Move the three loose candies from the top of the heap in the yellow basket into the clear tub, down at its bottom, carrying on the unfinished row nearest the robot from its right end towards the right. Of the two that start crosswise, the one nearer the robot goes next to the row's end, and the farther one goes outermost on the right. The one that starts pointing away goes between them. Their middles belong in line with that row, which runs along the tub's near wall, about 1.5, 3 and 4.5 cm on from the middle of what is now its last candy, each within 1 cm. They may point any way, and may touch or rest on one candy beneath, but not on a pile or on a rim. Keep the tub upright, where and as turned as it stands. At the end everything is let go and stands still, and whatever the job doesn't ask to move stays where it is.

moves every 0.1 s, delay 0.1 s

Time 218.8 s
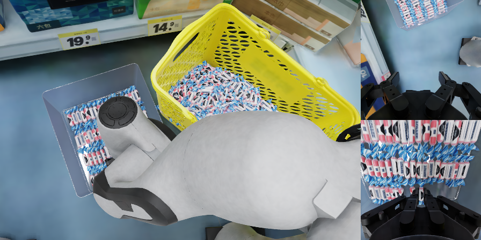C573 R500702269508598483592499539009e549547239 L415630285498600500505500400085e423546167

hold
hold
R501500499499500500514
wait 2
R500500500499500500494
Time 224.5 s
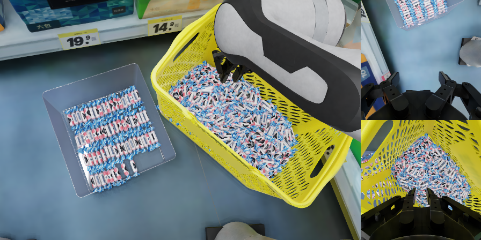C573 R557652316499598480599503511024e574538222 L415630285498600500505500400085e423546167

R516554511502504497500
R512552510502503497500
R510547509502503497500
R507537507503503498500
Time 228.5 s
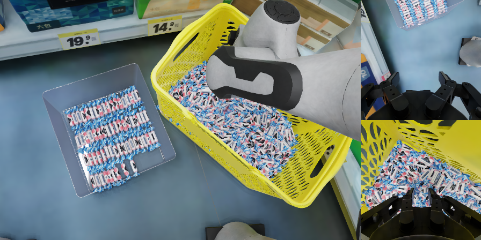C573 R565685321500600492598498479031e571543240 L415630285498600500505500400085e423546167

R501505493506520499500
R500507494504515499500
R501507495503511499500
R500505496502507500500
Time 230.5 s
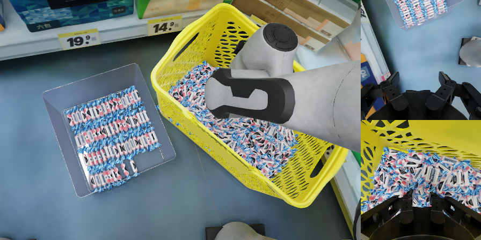C573 R566690319500600500590500457031e571543241 L415630285498600500505500400085e423546167

hold
hold
R500501500499500500469
R500501500499500500469
R499501500499500500472
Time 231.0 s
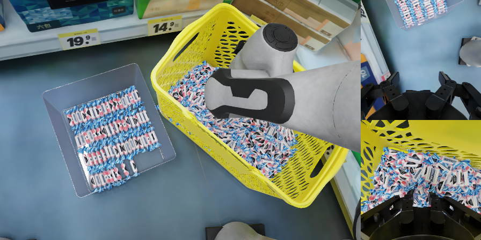C573 R566690319500600500590500457023e571543241 L415630285498600500505500400085e423546167

R497502500499499500482
R496503500499499500489
R497503500499499500489
R498503500499500500489
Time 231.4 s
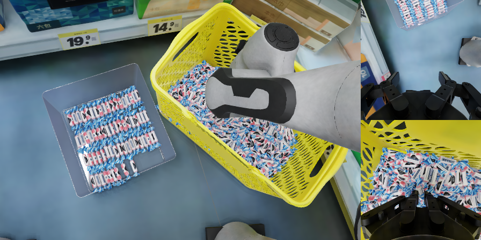C573 R566690320500600500590500456011e571543241 L415630285498600500505500400085e423546167

R498502500
R498502500
R498502500
R498502499
R498502499
R498502500
R498502499
R498502499
R498502499
R498502499
R498502499
R498502499
R498502500
R498502499
R498502500
R498502500
R498502500
R498502500
R498502500
R498502500
R498502500
R498502500
R498502500
R497489499
R496475498
R494453496499496499490
R495433494498493499490
R496417492497490499490
R499409489497488499490
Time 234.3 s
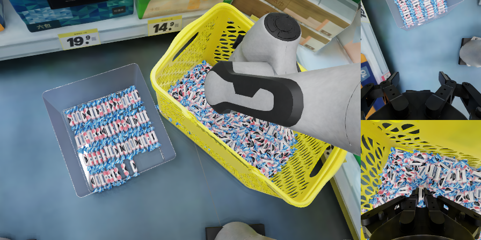C573 R563682320499600499591500459010e572541235 L415630285498600500505500400085e423546167

R503431489498490499490
R501434485498489499490
R498436482497487498490
R490433478496484497490
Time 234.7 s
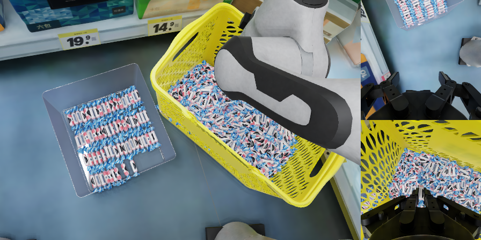C573 R560661319498600497594501466010e575538220 L415630285498600500505500400085e423546167

R483428475497483497490
R474431470497482497490
R469437466497482497490
R469451465497484498490
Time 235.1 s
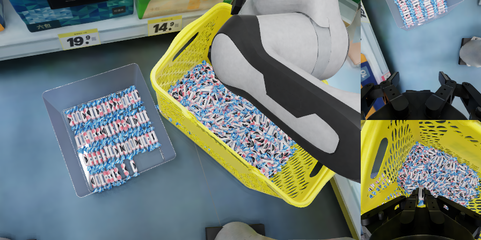C573 R550644314499600494598500480010e577537209 L415630285498600500505500400085e423546167

R471464466497486498490
R474473468497488498490
R473480468496490499490
R471483469496491499490
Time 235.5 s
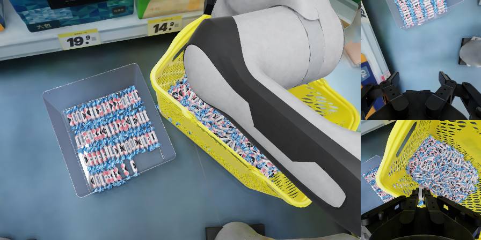C573 R537635306501600493600498494010e578537203 L415630285498600500505500400085e423546167

R470485469496492500490
R470488469497493499490
R470491469497493499490
R471492469497494499490
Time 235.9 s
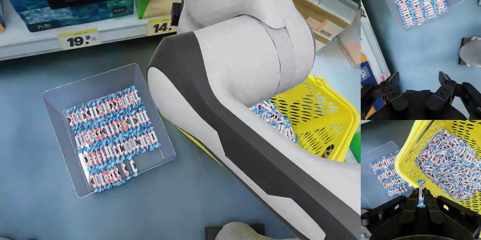C573 R525633298502599490600499503010e578538202 L415630285498600500505500400085e423546167

R472497469497493499490
R473501470497493499490
R473506471497493498490
R475514472497493498490
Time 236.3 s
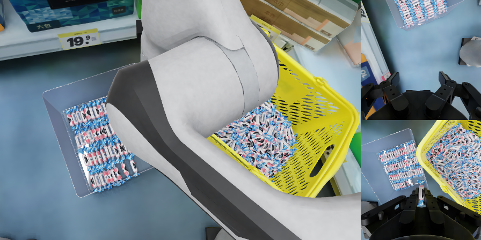C573 R513634290502599489599499512010e577538202 L415630285498600500505500400085e423546167

R477520474497492498490
R478524477498492499490
R483530480498492499490
R486535482498492500490
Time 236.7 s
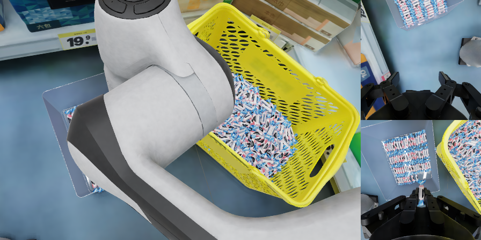C573 R503641281505599486598498521010e574537205 L415630285498600500505500400085e423546167

R489537483498492500490
R494540486498491500490
R498542487498490500490
R500543489498490500490
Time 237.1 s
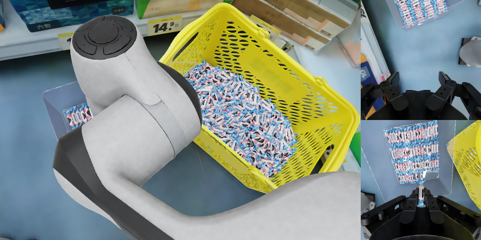C573 R497653276506598484596499528010e570537210 L415630285498600500505500400085e423546167

R503544491499491500490
R505544492499491501490
R506545493499491501490
R508545494499493500490
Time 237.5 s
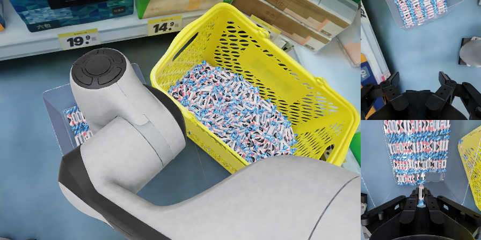C573 R495667272507598483594499535010e564538217 L415630285498600500505500400085e423546167

R508545494500495500490
R507545495500496500490
R507543496500496500490
R507538497501497500490
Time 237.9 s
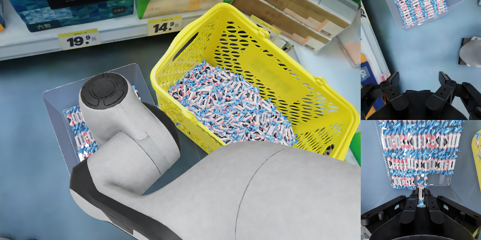C573 R496682269507598481593500537010e558540225 L415630285498600500505500400085e423546167

R507532499501497500490
R507524500501497499490
R507518501502497499490
R506514503502496499490
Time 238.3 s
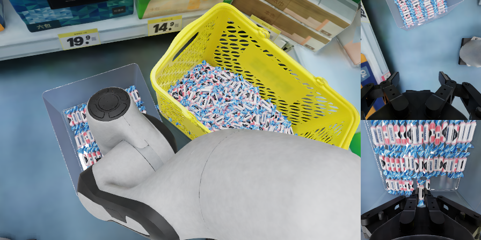C573 R496693267507598480593501537010e553543232 L415630285498600500505500400085e423546167

R507511503503496499490
R507509504503497499490
R507507504502497499490
R508506504502497499490
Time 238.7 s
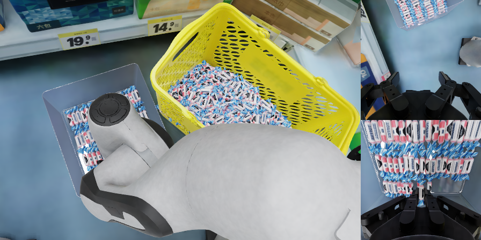C573 R496697266506598480593502538010e550545235 L415630285498600500505500400085e423546167

R507506504502497499490
R507506504503497499490
R507504505503497499490
R507501505503497499490
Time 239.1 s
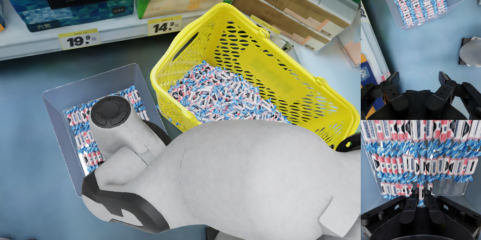C573 R496700266506598480593502538010e549546237 L415630285498600500505500400085e423546167

R508499505503498498490
R508497506503498498490
R507497506503498498490
R507496506502498499490
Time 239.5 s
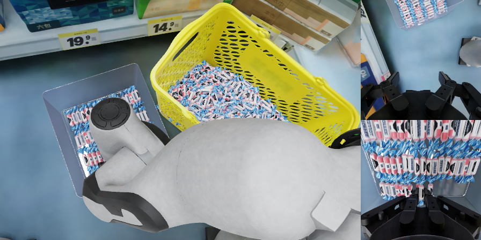C573 R496701266507598480592501538010e548546237 L415630285498600500505500400085e423546167

R507496505
R506496504
R505496503
R504497501
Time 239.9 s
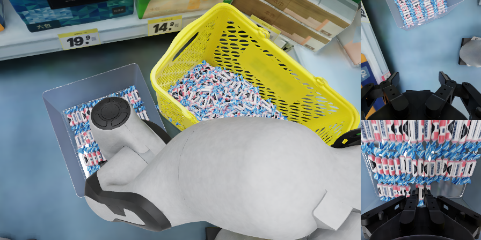C573 R497700267507598482592500539010e549546237 L415630285498600500505500400085e423546167

R502497499
R501497498
R500498499
hold
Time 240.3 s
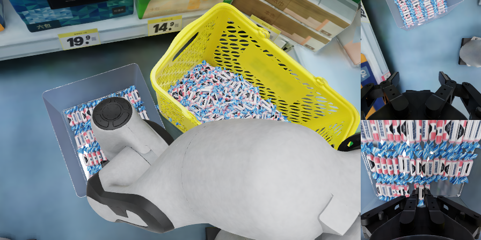C573 R498700267508598482592500539010e549546237 L415630285498600500505500400085e423546167

hold
hold
hold
R500501499500500500514
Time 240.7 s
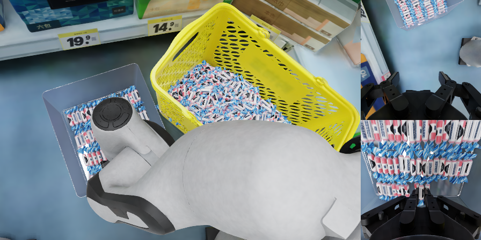C573 R498699267508598483592500540010e550545236 L415630285498600500505500400085e423546167

hold
hold
R499501500500500500496
R499500500500500500490
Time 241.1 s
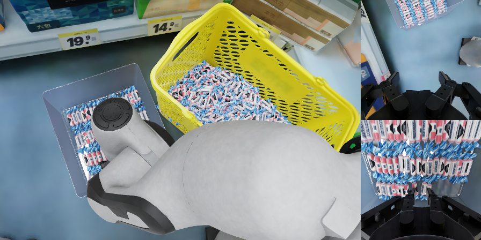C573 R498700267508598483592500540023e550545236 L415630285498600500505500400085e423546167

R499500500500500500494
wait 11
R499489503
R498477505
R497459508
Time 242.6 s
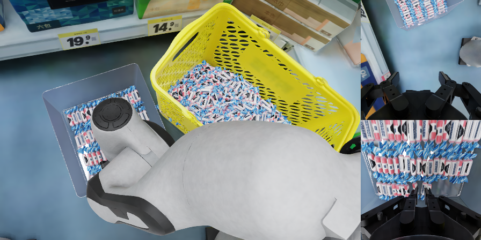C573 R497699267508598483592500540015e550545235 L415630285498600500505500400085e423546167

R496443509
R496432510499500500540
R497427510499500500540
R498429509498500501540
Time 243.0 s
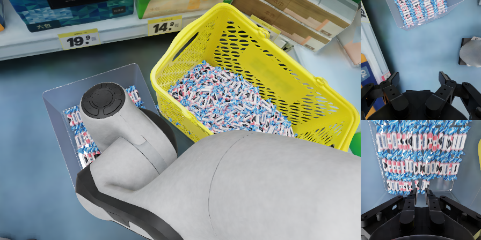C573 R495685271509598484592498540023e556541228 L415630285498600500505500400085e423546167

R499433508498500501540
R500444506498500501540
R501454504497500501539
R501472501497500501530
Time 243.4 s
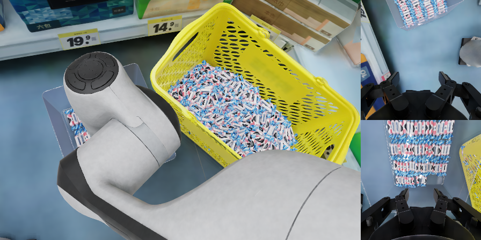C573 R494666274509599485592498540059e564538218 L415630285498600500505500400085e423546167

R502486499496500501521
R502495498496500501512
R503499498496500500500
R502499498496500500500
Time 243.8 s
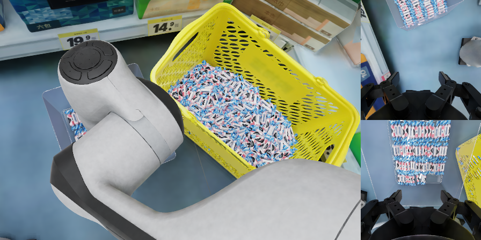C573 R494661274508599486592498540085e566538215 L415630285498600500505500400085e423546167

R502499499496500501500
R501499499497500501500
hold
hold
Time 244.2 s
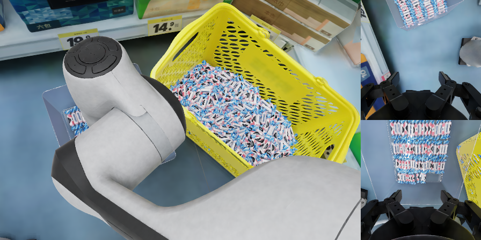C573 R495660274508598483592500540085e566538215 L415630285498600500505500400085e423546167

hold
R498500499
hold
hold
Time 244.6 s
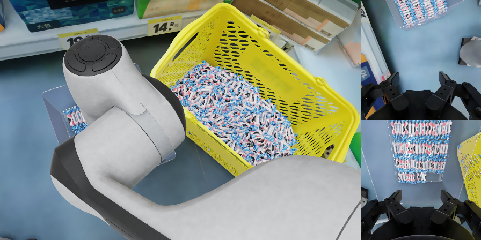C573 R495660274508598482592500540085e566538215 L415630285498600500505500400085e423546167

hold
hold
R502507500500501500460
R504513500500501500460
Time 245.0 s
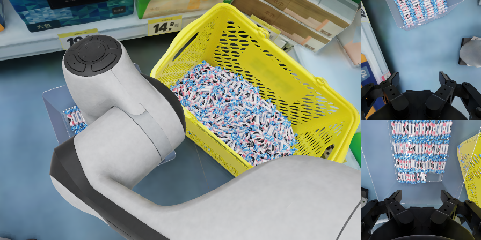C573 R495660274508598482592500540083e566538215 L415630285498600500505500400085e423546167

R509524499500501500460
R512534498501500500460
R516544498501500501460
R518550498502500501460
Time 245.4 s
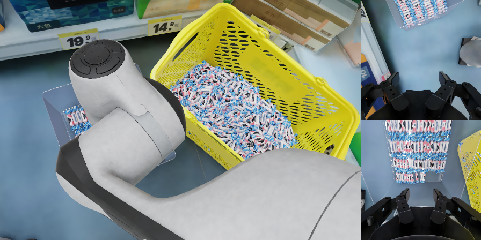C573 R497665273509598481592500539047e564538217 L415630285498600500505500400085e423546167

R514539499502500501460
R515538499502499501467
R515539500503499501477
R512531501503499501487
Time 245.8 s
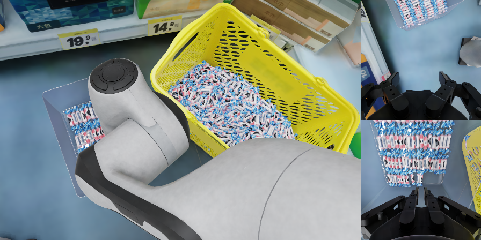C573 R501677272509598480592500539008e561539222 L415630285498600500505500400085e423546167

R514536500503499501500
R515539500503498501500
R513533501503498501500
R512534500503498500500
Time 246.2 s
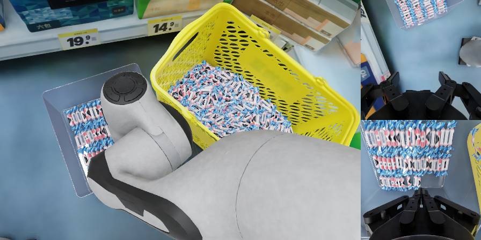C573 R504687271508598479592501538001e558541227 L415630285498600500505500400085e423546167

R510532501503498500499
R508528501504498500499
R507526501504498500499
R507523501504498500499
